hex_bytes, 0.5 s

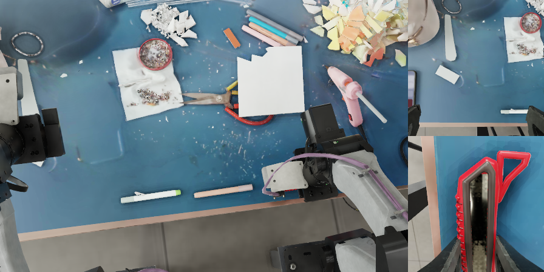R 203 1037 135, -10 99 -4, -18 2 98, 27. L -274 748 178, -5 89 46, 99 -1 12, 90. Camera 1056, 0 98 21, 100 0 0

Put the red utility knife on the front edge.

8017FA7F87F780580EFFF800800800800800800000
